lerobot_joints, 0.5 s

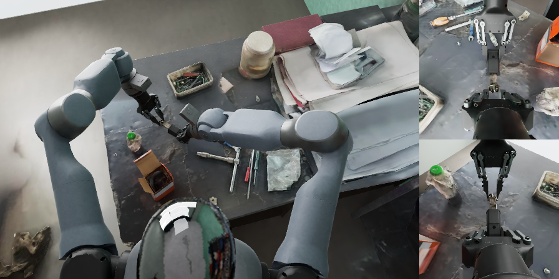R joints -144 -77 85 86 106 -25 8, 523 116 52, 25 43 -87, 87 -50 0, 34. L joints 143 67 -64 -45 -62 -31 70, 567 196 60, -21 -39 -89, -87 49 -1, 24. Camera -20 -28 1235, 41 2 -91, 8 -100 1
{"right_j1.pos": -143.7, "right_j2.pos": -76.9, "right_j3.pos": 85.3, "right_j4.pos": 86.0, "right_j5.pos": 106.2, "right_j6.pos": -25.5, "right_j7.pos": 8.4, "right_grip.pos": 33, "left_j1.pos": 142.7, "left_j2.pos": 66.9, "left_j3.pos": -63.9, "left_j4.pos": -45.0, "left_j5.pos": -61.5, "left_j6.pos": -31.4, "left_j7.pos": 69.6, "left_grip.pos": 23}

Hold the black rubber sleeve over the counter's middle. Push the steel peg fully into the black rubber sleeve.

{"right_j1.pos": -143.7, "right_j2.pos": -76.9, "right_j3.pos": 85.3, "right_j4.pos": 86.0, "right_j5.pos": 106.2, "right_j6.pos": -25.5, "right_j7.pos": 8.4, "right_grip.pos": 0, "left_j1.pos": 141.6, "left_j2.pos": 66.6, "left_j3.pos": -63.8, "left_j4.pos": -48.2, "left_j5.pos": -60.8, "left_j6.pos": -29.8, "left_j7.pos": 67.6, "left_grip.pos": 0}
